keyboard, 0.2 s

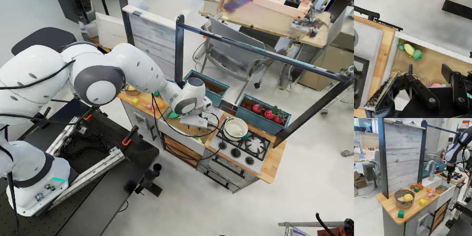R 104 889 482, 7 99 -13, -97 10 22, 61. Camera 926, 0 85 53, 100 0 0

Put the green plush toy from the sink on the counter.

> d4 f6
